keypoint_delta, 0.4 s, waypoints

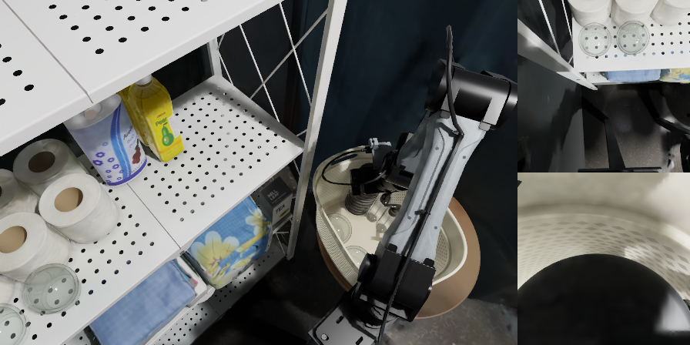R 303 793 473, -4 87 49, 99 -1 10, 98. L -287 289 -45, -30 88 36, 76 -2 66, 98. Camera 599, 0 85 53, 100 0 0

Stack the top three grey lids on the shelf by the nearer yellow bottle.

R495500497516500502481501499
